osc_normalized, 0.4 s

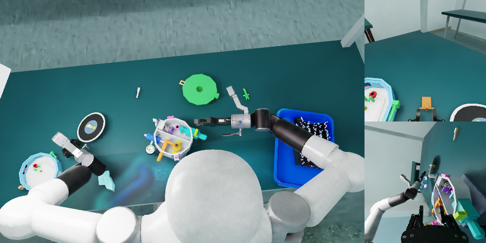R 410 -41 188, 15 96 -23, 13 -25 -96, 34. L 408 561 56, 56 67 -50, 77 -64 0, 25. Camera 8 51 1260, 36 -2 -93, -9 -100 -1

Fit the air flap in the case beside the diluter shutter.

[0.000, 0.000, 0.000, 0.000, 0.000, 0.000, 0.02, 0.026, 0.029, -0.065, 0.000, 0.000, 0.000, 0.28]
